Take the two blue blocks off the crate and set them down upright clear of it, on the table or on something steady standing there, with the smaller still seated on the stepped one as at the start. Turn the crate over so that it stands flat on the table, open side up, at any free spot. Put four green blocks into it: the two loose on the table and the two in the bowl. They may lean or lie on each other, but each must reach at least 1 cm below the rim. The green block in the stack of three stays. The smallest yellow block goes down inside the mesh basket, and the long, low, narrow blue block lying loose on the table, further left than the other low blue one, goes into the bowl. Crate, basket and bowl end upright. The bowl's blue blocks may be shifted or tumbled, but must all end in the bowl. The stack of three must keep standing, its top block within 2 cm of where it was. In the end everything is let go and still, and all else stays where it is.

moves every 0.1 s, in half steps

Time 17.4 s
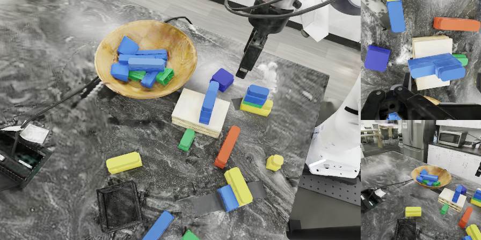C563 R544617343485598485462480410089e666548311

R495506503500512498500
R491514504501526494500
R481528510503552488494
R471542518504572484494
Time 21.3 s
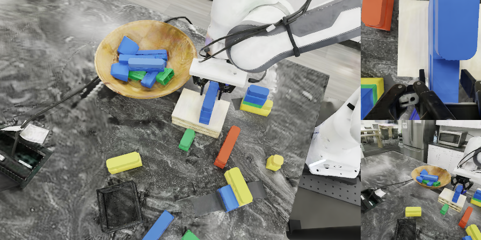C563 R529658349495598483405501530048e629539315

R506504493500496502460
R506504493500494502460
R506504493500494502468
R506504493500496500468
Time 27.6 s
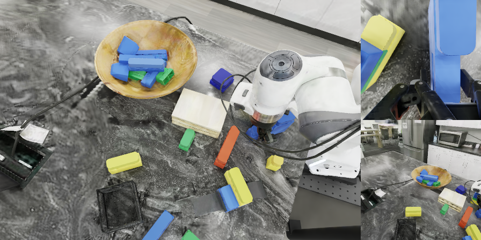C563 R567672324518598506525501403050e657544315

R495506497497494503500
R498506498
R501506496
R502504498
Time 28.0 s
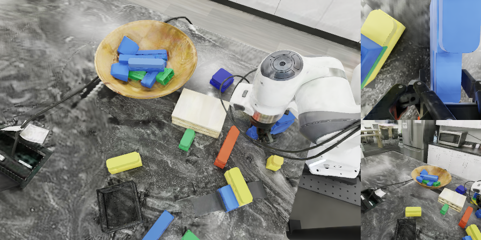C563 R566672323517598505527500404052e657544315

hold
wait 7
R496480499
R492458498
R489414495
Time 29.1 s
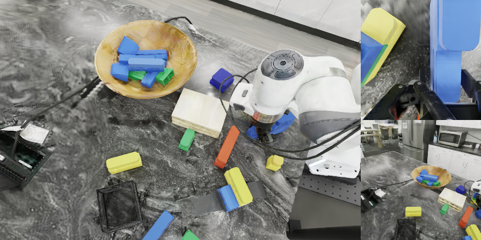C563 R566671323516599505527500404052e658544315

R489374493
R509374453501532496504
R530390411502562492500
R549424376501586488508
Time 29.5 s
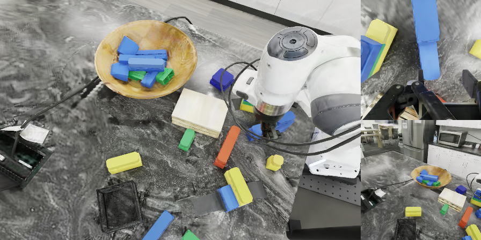C563 R565655317518598501511500401057e665547314

R556450361500596484505
R550480388499580485505
R539500417499562487500
R527514453498538489500
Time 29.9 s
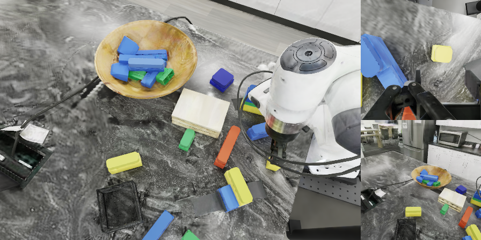C563 R570653302522597494474499403063e670550312

R521524478500522492500
R515520487499514494500
R509512488499510496500
R505506487498508498500
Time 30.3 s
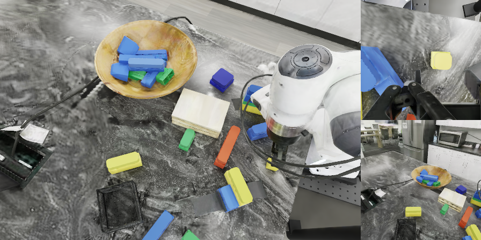C563 R572655301524597493470500405063e670550312

R501504486498508498500
R501502488498508498500
R501502488498508498500
R500502490
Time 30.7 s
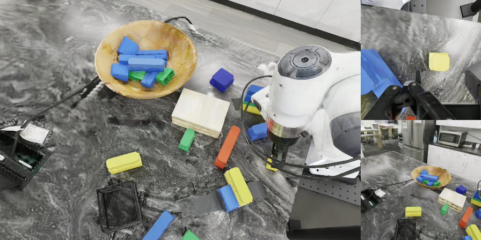C563 R572655300524597491468500405063e670550312

R501502494
hold
hold
hold
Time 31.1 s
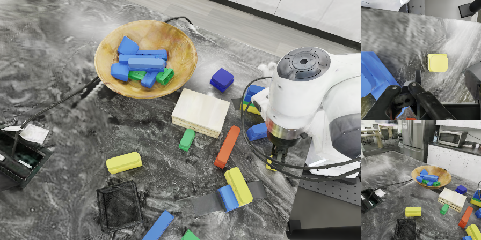C563 R573656299524597491466500406063e669550311

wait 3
R502514498500498500500
R507530497500496500500
R512550494
R518566494500494500500
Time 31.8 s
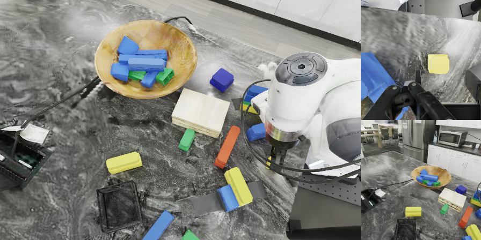C563 R573659299524597491466500406063e668549311

R520572492500494500500
R520572492500492500500
R518558494498494500500
R514546493498494502500
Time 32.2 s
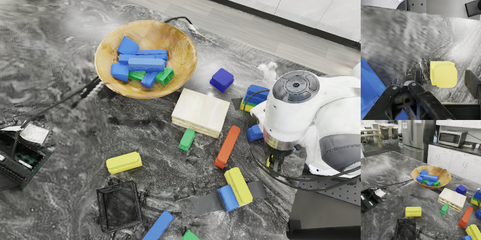C563 R575669299525597492466501406063e665547311

R509528496498494502460
R505516495498494502460
R503508497498494502460
R503506497498494502460
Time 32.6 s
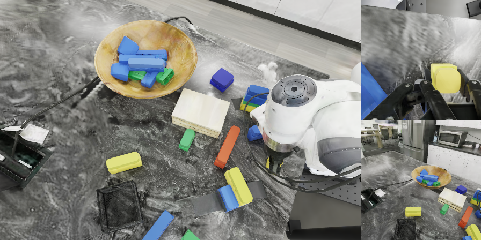C563 R576671298525596492466501406035e663547312

R503506497498494502462
R503506497498494502469
R503506497498494502469
R503506497498494502469
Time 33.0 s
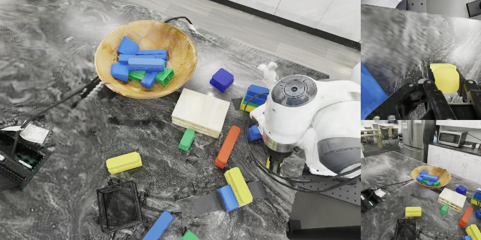C563 R576671298525596492467501406031e663547312

R503506497
R503506497
R505506497
R504506499
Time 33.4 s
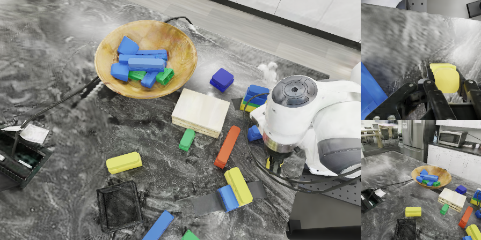C563 R576671298525597492468501405031e663547312

R498484500
R493460503
R491430504e541524489
R490400506e556532488
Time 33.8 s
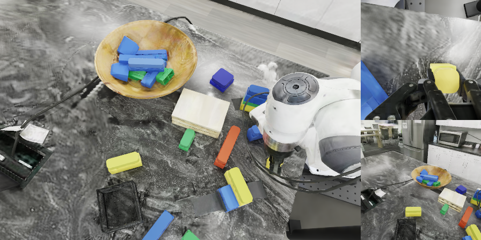C563 R575668297524597491468499405031e665547312

R496400509
R499410514
R506438518
R508460518
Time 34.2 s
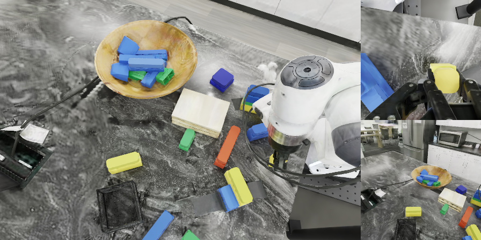C563 R573658296523597490469497405031e670550311

R510474521505500497490
R510480521505500495490
R510480519505500495490
R510480519505500495490
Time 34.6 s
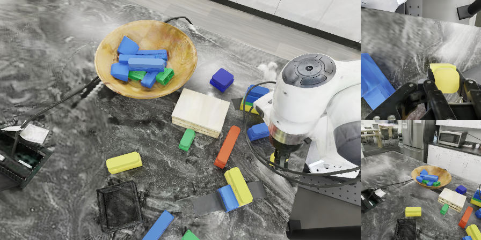C563 R574657297524597491469499405031e671551311

R507482514
R504486509
R503492505
hold
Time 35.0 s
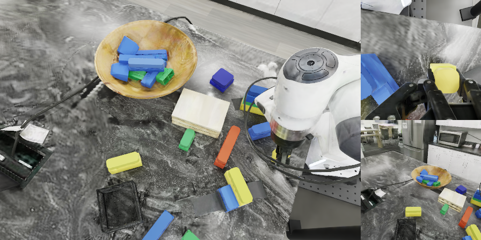C563 R574655299525597492469500405031e672552310

hold
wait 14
R500482498
R500460498
R475440492500496500490
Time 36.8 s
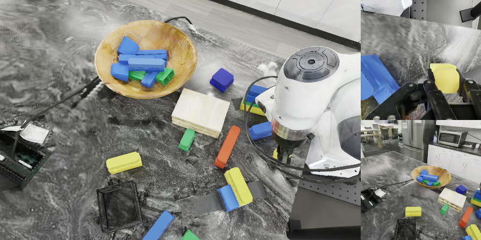C563 R574653299525596492469501405031e672551310

R450424487500494502490
R402442472499486504490
R363468461500480502490
R332494452500476500490
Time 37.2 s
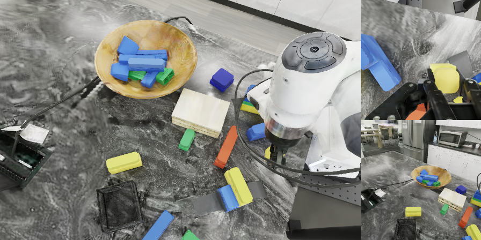C563 R563644295521598495474500403031e664548311

R311514447500472498490
R300522442498470498490
R294524439497468497490
R293522437494468499490
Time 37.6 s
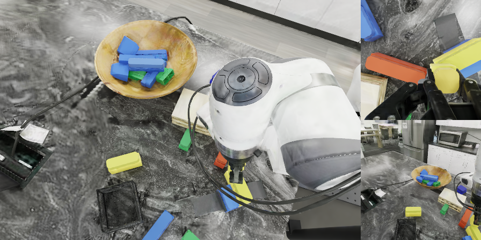C563 R537645289521598500486503401031e635540312

R293518435494468501490
R294516433493468503490
R294514431493468503490
R294514431493470503490
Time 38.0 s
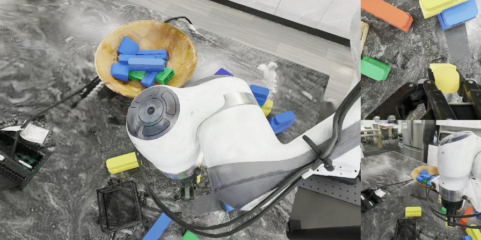C563 R510648282519598503501502400031e605543315

R297512429493470503490
R303510429494470501490
R305508427496470501490
R323512431496470501490
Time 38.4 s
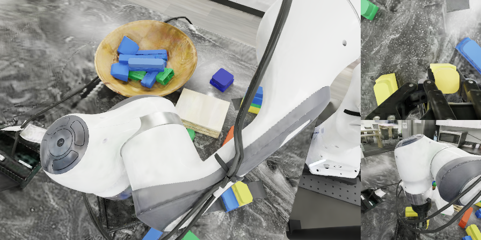C563 R482651274516599504514502401031e580555316

R339518439496470501490
R383544453494478499490
R422566466494484499490
R458574478496490499490
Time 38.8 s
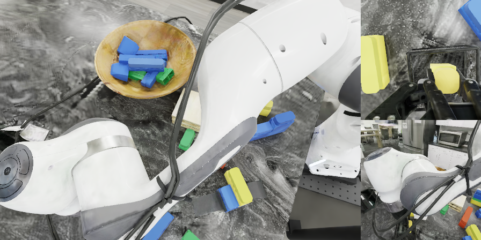C563 R467660270516599504521501402031e565570313

R481570485498490500490
R485548484497492503490
R486532482496492507490
R486510482496492507490
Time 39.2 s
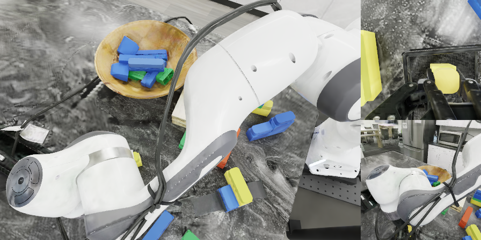C563 R466670269519598504521500402031e561575312

R487496485496492507490
R489494485496492507514
R489494485496492507511
R489494485496492507511
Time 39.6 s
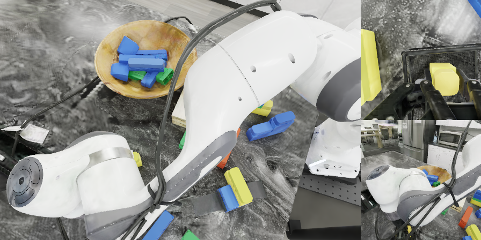C563 R466671269518598504522500402040e561575312

R489494485498492508505
R494492488499494506500
R497492493
R500492500
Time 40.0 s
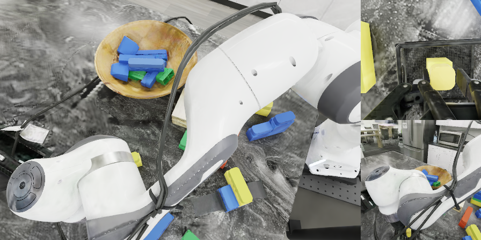C563 R465671267515599504524500403043e561575312

R503492505
R503494505
R505494503
R504496501
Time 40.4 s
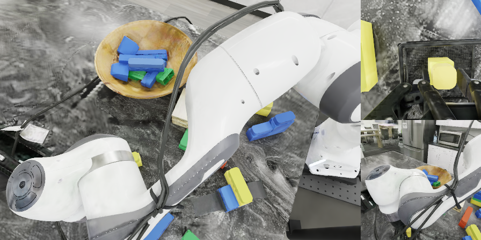C563 R465670268515599504525500403043e562574312

hold
hold
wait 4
R500482498
R500464498
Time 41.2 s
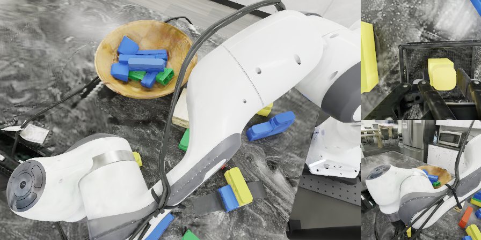C563 R465669268515599504525501403043e563573312

R515438497498496502500
R530418494497492503500
R564432490493472513509
R576456491493466515509
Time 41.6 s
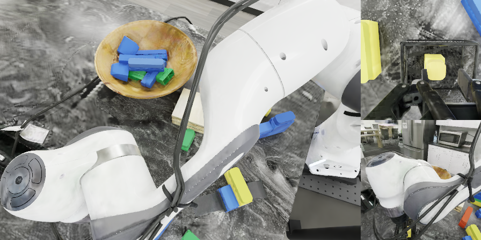C563 R466660266509600503531500405049e568567313

R603478490488450524505
R595494499489458520500
R615502501486450526505
R630504499481442531506
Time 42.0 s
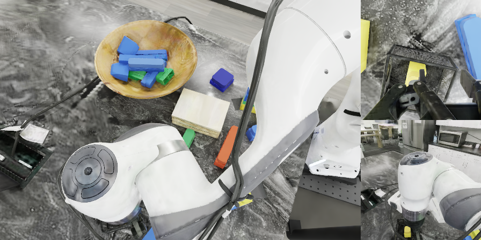C563 R478659263496600495554498416055e582554316

R630502499479440530508
R626500504481446529500
R598496510489458522500
R574494509492468517500
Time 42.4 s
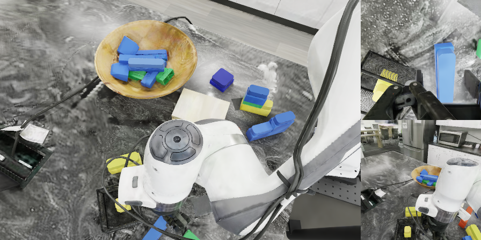C563 R494660262487597482573498432060e599544316

R542492503495480511500
R521492497498488508500
R506492491499492504500
R499494485498494502500
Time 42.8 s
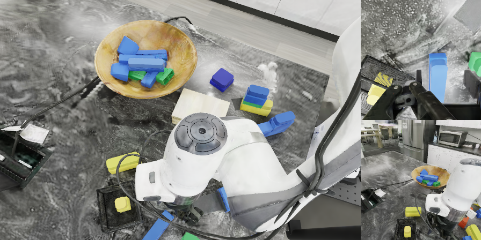C563 R498660264484597482577500436060e605542315

R497494485
R495494485
R495494487
R494496488
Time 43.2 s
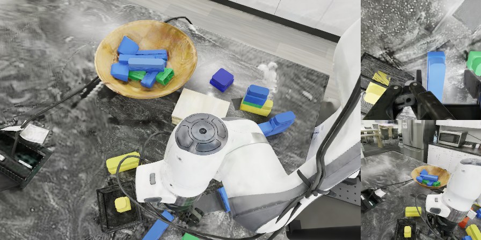C563 R498659263484597481578500437060e605542315

R496496491
R495496495
R497498497
R497500497
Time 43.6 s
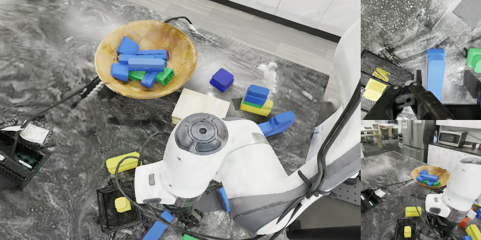C563 R498659262484597480578500438060e605542314

hold
R500504498
R500504498
R500504498
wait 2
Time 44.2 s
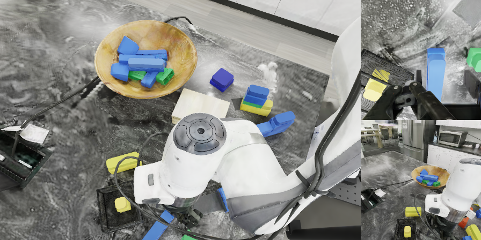C563 R497659262484597480578500438060e605542315

hold
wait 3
R498514500
R495530497
R490550492
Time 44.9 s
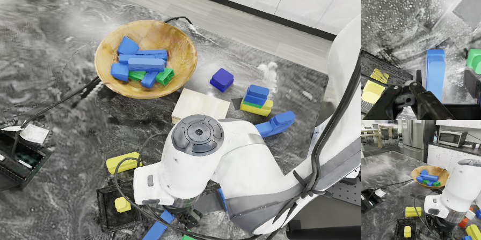C563 R498660262485597480578499438060e604542315

R482566488
R477572483
R476574480
R477560483
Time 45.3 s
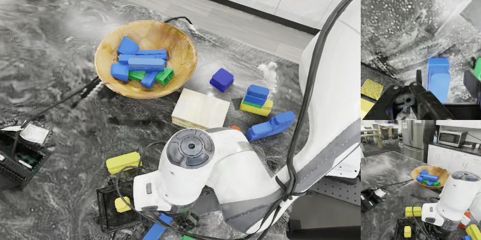C563 R497670260486597480579499439060e595546317

R479546485
R482526488499504506460
R485512493499504506460
R489504495501504506460
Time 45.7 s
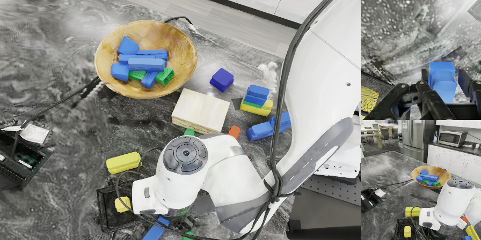C563 R495675259487597479580498439042e590548318

R490500498501504506460
R490500498501504506464
R492500498501504504469
R492500498501504504469
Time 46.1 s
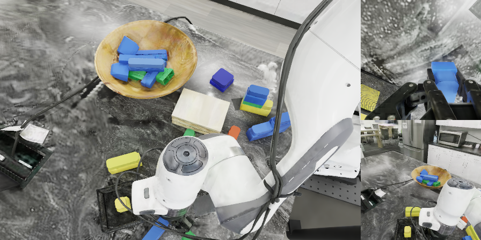C563 R495675259486597479579499439031e590548318

R494500499501502504469
hold
hold
hold
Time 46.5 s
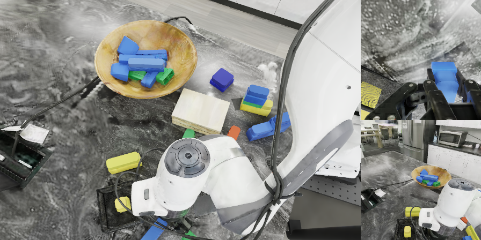C563 R494675258484597480579500438031e590548317

R502502502
R507480506
R510456510
R512426511
R515398514
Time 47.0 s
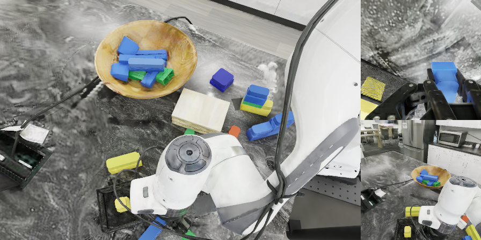C563 R493671259483596479578501437031e593547317

R521402515
R522412513
R523444509501496496490
R521468507501496494490
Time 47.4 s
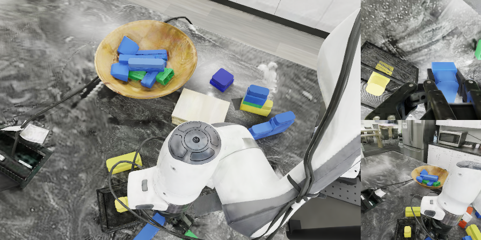C563 R493660260481596480577502436031e601544315

R520486504499494494490
R520494504499494494490
R518494504499494494490
R518494504499494494490
